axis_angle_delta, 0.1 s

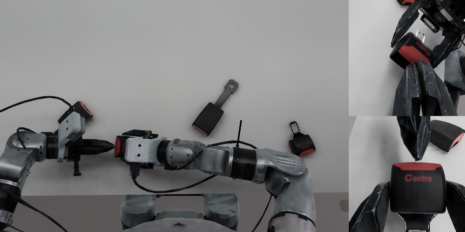R 180 124 51, 11 86 -49, 99 -10 4, 52. L 181 157 71, 1 -91 -42, -80 -26 54, 0. Camera 167 1 721, 13 1 -99, -1 -100 -1

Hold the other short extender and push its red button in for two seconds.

right position: 0.0 0.0 0.0; rotation: 0.38 -0.79 0.48 0.1; gripper: 1.1
left position: -0.2 -0.7 -0.1; rotation: -0.43 0.63 -0.65 0.3
